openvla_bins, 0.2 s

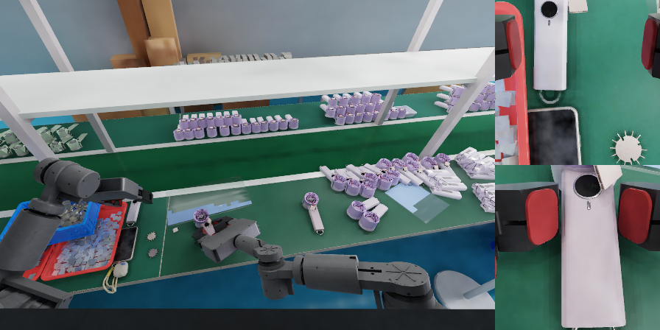R -173 273 912, -51 12 85, 79 -35 51, 27. L -486 153 914, -7 31 95, 100 -3 9, 106. Base. Camera 847, 0 -74 -68

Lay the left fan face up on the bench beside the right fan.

128 128 128 128 128 128 12 128 128 128 128 128 128 255 128 128 128
